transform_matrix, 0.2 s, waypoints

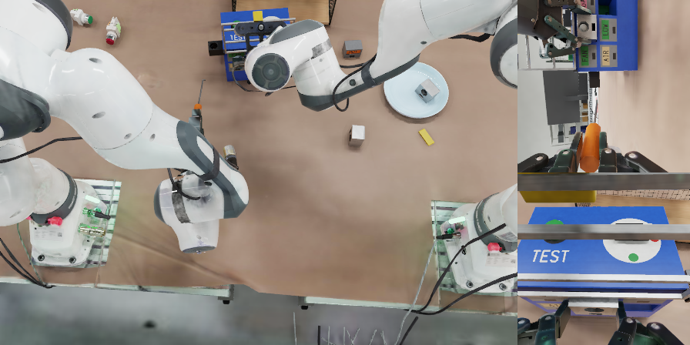R 402 58 127, 63 9 -77, 13 -99 0, 51. L 216 202 139, 97 14 -18, -17 -2 -98, 17. Camera -250 19 1061, 34 2 -94, 6 -100 0
right matrix: 0.764 0.134 0.631 0.402 0.103 -0.991 0.086 0.058 0.637 -0.001 -0.771 0.127; gripper: 0.051
left matrix: 0.145 -0.173 0.974 0.216 -0.989 -0.024 0.143 0.202 -0.001 -0.985 -0.175 0.139; gripper: 0.017

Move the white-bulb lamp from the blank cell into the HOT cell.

right gripper: 0.036
left matrix: 0.145 -0.172 0.974 0.216 -0.989 -0.025 0.143 0.202 0.000 -0.985 -0.174 0.139; gripper: 0.000
